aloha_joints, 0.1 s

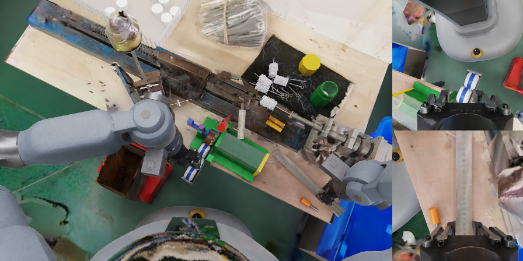R joints -130 -42 26 113 85 -11 10, 226 -383 16, 0 -1 -100, 76 -65 1, 30. L joints 8 -47 49 -119 28 -25 74, 264 18 125, -12 -28 -95, 13 95 -29, 44. Camera 116 -6 1044, 27 2 -96, 7 -100 0
[0.135, -0.826, 0.864, -2.072, 0.495, -0.433, 1.290, 0.42, -2.265, -0.735, 0.458, 1.973, 1.479, -0.185, 0.169, 0.29]

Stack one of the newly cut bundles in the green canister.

[0.087, -0.897, 0.972, -2.078, 0.592, -0.434, 1.340, 0.43, -2.265, -0.735, 0.458, 1.973, 1.479, -0.186, 0.169, 0.14]
